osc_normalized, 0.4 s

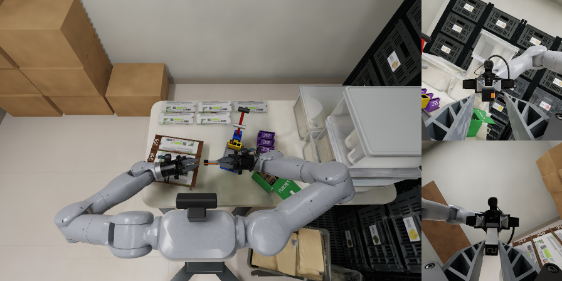R 311 -75 274, 0 100 7, 87 3 -49, 14. L 304 20 273, 14 -97 18, -87 -3 50, 33. Camera -91 -32 1212, 48 -1 -88, -1 -100 1

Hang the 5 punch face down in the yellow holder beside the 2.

[0.001, -0.001, -0.002, -0.001, -0.002, 0.003, 1.00, 0.000, 0.000, 0.000, 0.000, 0.000, 0.000, 0.18]
